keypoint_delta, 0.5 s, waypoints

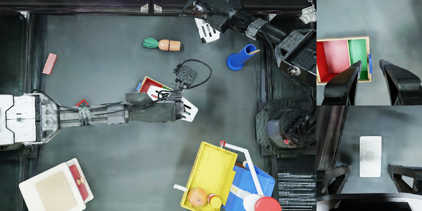R 197 810 363, 24 97 6, 26 0 -96, 63. L 68 757 96, 13 96 25, 89 -1 -45, 30. Camera 835, 4 99 11, 100 -4 0

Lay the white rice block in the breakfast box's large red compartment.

R502501499511500462489500538 L500500500504500498496500502
